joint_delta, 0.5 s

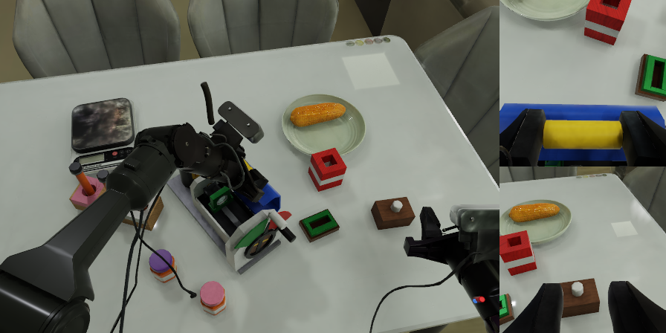R joints -14 47 -16 -28 -3 29, 264 -336 184, 90 -15 -42, -16 -99 0, 30. L joints -34 120 -103 -26 46 42, 424 -58 146, 29 -55 -78, -88 -48 1, 48. Camera 13 7 743, 57 -9 -82, -16 -99 0

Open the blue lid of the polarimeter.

R500500500500500500501 L483549425529510450514
